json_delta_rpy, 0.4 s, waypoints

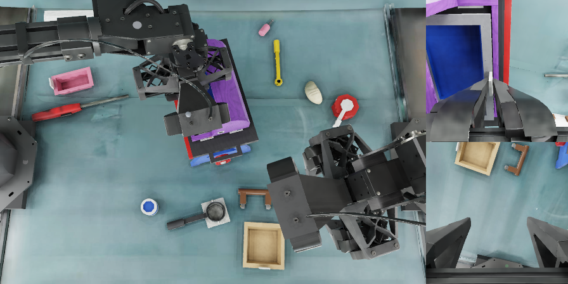R -97 -148 268, -4 17 -99, 96 29 1, 60. L 101 52 166, -1 4 -100, -27 96 4, 3. Camera -155 2 783, 26 0 -97, 1 -100 0

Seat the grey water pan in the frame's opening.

{"right": {"position": {"x": 0.2, "y": 0.1, "z": 0.0}, "rotation": {"roll": 0.1, "pitch": 0.0, "yaw": -0.1}}, "left": {"position": {"x": -2.0, "y": 2.4, "z": -2.3}, "rotation": {"roll": 0.3, "pitch": 0.1, "yaw": -0.1}, "grip": 0.00}}
